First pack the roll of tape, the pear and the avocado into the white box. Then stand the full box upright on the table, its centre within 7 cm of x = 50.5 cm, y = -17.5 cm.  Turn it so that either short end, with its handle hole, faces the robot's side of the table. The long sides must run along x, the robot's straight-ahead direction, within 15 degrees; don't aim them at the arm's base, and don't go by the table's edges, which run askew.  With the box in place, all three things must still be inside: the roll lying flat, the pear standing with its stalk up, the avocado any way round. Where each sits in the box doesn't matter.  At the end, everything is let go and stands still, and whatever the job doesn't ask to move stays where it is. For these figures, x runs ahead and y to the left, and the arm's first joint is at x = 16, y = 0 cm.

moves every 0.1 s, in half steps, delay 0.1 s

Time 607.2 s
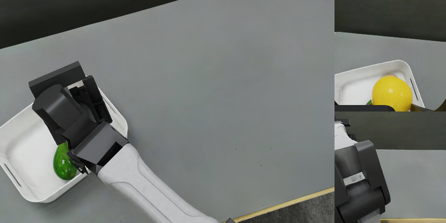C571 R456717325471568567592501539061

R646550549494592500490
R644546548496592501490
R642548548495592503490
R641552545495592503490
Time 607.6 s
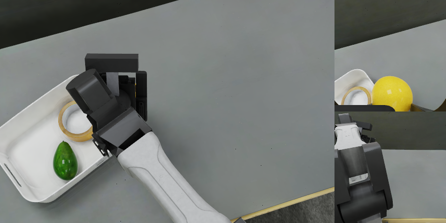C571 R478720334503569573600502494061

R636560548496592501490
R621576548496586501490
R607582548501578502490
R578592533501558502490
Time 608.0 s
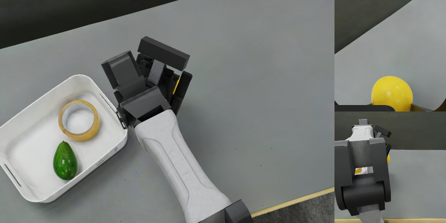C571 R500728341534570562588500452061

R554598522501542502490
R532592505498526501490
R524588490490516497490
R518576487490510497490
